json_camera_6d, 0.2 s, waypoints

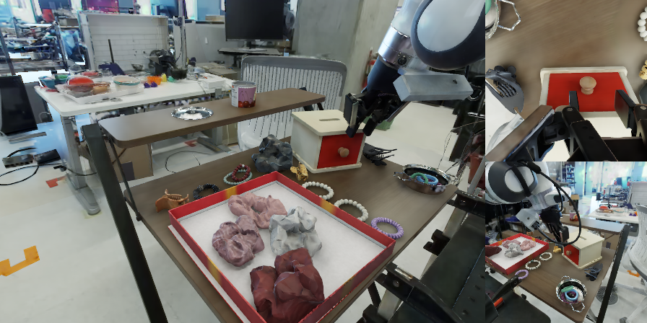R 258 -68 619, -14 68 72, -95 10 -29, 43. Camera 336, 4 -89 -46
{"arm": {"position": [0.258, -0.068, 0.619], "rotation": [0.270, 0.721, -0.638, -0.953, 0.104, -0.285], "gripper": 0.043}}

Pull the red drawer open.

{"arm": {"position": [0.257, -0.066, 0.622], "rotation": [0.275, 0.724, -0.633, -0.951, 0.108, -0.290], "gripper": 0.042}}
